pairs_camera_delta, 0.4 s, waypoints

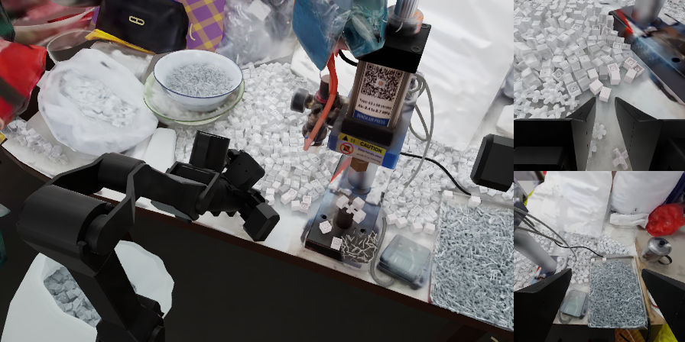R 371 1 552, 27 -14 95, 93 27 -22, 86. L 6 55 838, 59 9 80, 61 60 -52, 23. Camera 712, 0 -64 -77

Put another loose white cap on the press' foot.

R: position x=+0 y=+0 z=+0 rotation rx=+0.0 ry=+0.1 rz=+0.0 grip=+1 | L: position x=+13 y=+3 z=+15 rotation rx=-0.1 ry=-0.1 rz=+0.0 grip=+1
